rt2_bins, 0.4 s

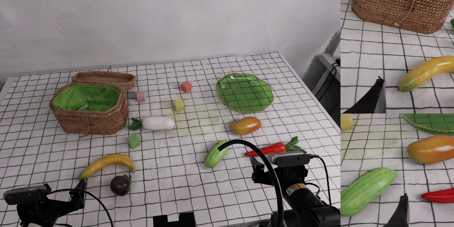R 172 -300 133, 90 0 -44, -1 -100 -1, 72. L 169 271 131, 90 -15 -41, -9 -98 17, 99. Camera -112 13 715, 65 -8 -76, -13 -99 -1

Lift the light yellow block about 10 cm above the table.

0 176 152 173 132 185 149 74 128 128 128 128 128 128 0
